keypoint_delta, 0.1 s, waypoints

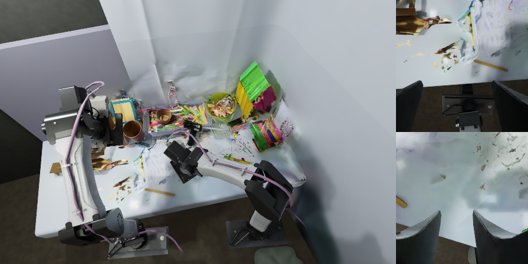R -52 855 321, -21 92 32, 82 -1 57, 40. L -306 618 343, -4 89 46, 99 -1 11, 87. Camera 920, -1 85 53, 100 1 0

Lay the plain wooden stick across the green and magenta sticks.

R424500487492500443452500489 L500500500
